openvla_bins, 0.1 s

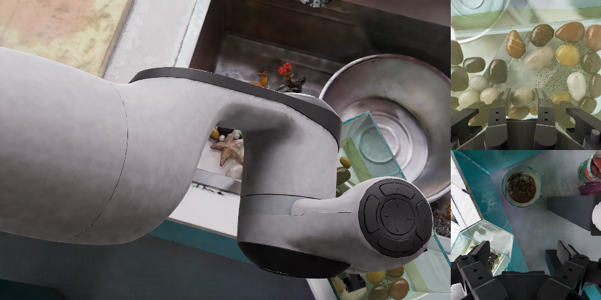R 206 256 477, 1 31 95, -59 77 -24, 85. L 148 138 794, 0 24 97, 32 92 -23, 32. Camera 1031, 0 -29 -96

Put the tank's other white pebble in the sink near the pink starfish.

128 128 128 128 128 128 255 129 124 118 128 128 128 0
